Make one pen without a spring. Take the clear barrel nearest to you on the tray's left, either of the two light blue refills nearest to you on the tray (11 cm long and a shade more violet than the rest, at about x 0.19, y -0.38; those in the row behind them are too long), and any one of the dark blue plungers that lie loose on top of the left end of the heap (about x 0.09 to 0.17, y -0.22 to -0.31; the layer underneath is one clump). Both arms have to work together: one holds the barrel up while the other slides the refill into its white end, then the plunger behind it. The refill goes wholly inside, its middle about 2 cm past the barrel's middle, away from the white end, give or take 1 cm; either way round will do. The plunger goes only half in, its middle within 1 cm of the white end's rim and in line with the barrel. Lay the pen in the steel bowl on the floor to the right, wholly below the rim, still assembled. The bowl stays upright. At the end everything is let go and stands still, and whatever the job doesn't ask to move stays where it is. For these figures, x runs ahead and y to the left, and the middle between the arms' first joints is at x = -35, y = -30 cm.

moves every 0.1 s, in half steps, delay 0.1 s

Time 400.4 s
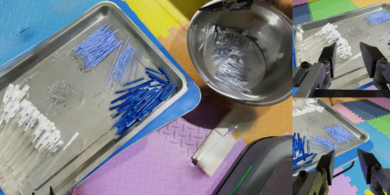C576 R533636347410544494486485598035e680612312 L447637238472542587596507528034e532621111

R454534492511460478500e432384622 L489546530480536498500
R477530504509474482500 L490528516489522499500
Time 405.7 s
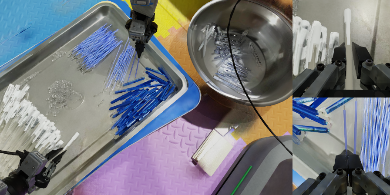C576 R495683331492587450401501517002e583587346 L443681259540575553580500440011e473609154

R484438484500510500499e510454509 L501462504e492472494
R469426469500520500499e515446508 L500446513e489466493
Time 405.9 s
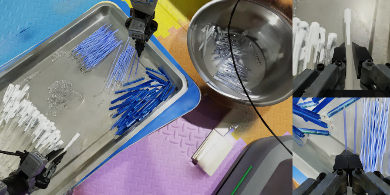C576 R495679330491586450402501518002e584585347 L444680259541575553580499440011e473608154

R450446446503534500499 L507450533
R436472429503546500499 L515456553502504499490
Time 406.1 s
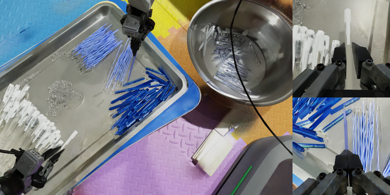C576 R490672327486587452404501529002e585580348 L443674261540575553580499440011e472605154

R437484415500546500499 L520470561503506500490
R437482417500542500500 L515480558
